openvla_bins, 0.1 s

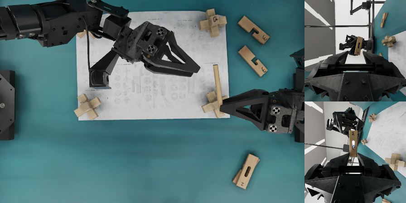R 142 8 486, -98 -11 16, 17 -20 96, 27. L 65 -60 466, 86 51 -1, 0 2 100, 55. Camera 698, 0 -2 -100

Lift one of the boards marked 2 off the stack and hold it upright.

121 122 125 119 120 135 0 128 128 128 128 128 128 227
